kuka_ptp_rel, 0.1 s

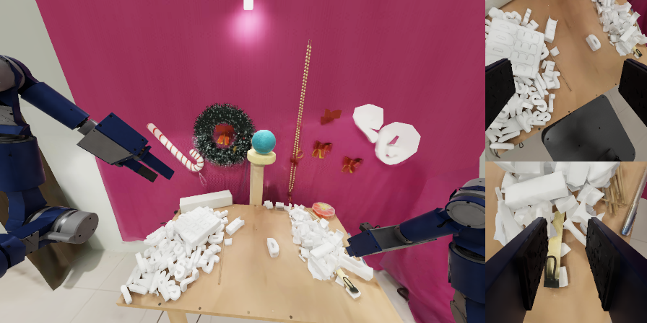R joints -54 62 98 -137 51 138 20, 464 -345 126, 47 8 -88, 18 -98 0, 26. L joints -166 -86 102 -103 -66 130 -41, 510 228 367, 30 -54 -79, -48 -80 36, 78. Torso joints 281. Base. Head 0 23. Camera 107 2 576, 92 -1 -39, -1 -100 0

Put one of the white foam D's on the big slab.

R: GRIP(25.0)
L: GRIP(77.5)
SET_base({forward 4.9, left -0.5, turn_left -0.02})
